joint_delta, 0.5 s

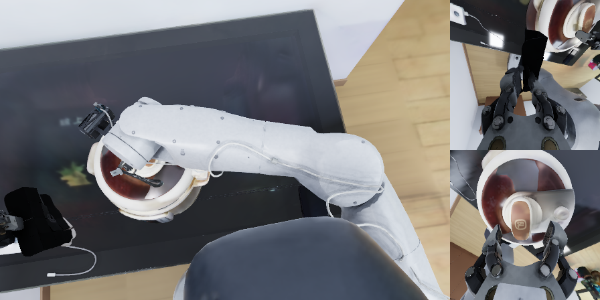R joints 23 -105 -10 -60 21 27 69, 415 199 318, 18 24 -95, 74 -68 -3, 89. L joints -114 -58 120 -110 -71 1 -71, 269 414 437, 9 -24 -97, 34 -91 26, 10. Camera 189 33 1027, 27 -4 -96, -15 -99 0

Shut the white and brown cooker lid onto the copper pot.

R533542519452508495522501 L509486505500488487505490
